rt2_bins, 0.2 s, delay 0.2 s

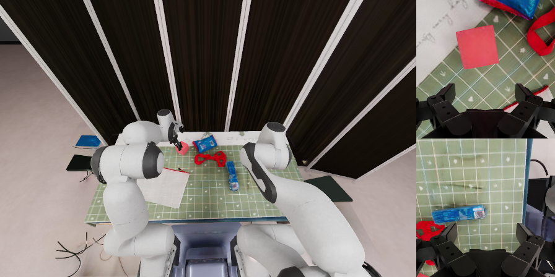R 325 -253 297, -2 3 -100, -100 0 2, 85. L 593 219 131, 3 -6 -100, -67 -74 3, 85. Camera -94 2 1080, 63 -1 -78, 0 -100 2

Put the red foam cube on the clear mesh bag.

0 128 128 128 128 128 128 0 136 120 125 130 128 138 0
